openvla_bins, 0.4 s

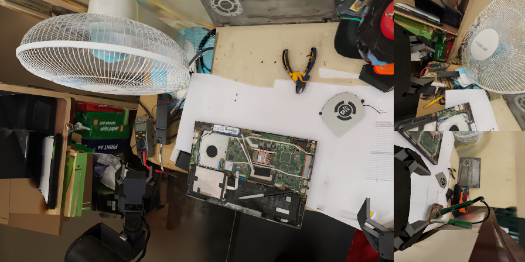R 387 119 642, 14 -95 29, 89 -1 -46, 107. L -160 106 912, -8 -60 79, 99 7 15, 67. Camera 855, -44 -4 -90

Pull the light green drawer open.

128 128 128 128 128 128 255 96 147 153 110 89 116 155
